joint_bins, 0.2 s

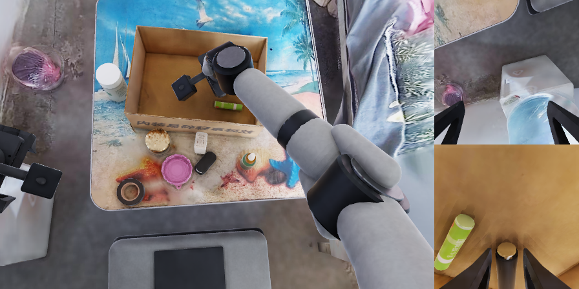R joints -41 8 -52 -50 -49 10 -68, 543 -110 23, 5 -13 -99, 92 38 0, 30. L joints -56 83 -75 -125 -15 15 -60, 327 266 176, 0 0 -100, -94 35 0, 80. Camera 222 -35 737, 24 -7 -97, -7 -100 5

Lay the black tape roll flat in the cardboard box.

123 139 120 108 138 135 121 88 130 119 124 122 123 147 129 226
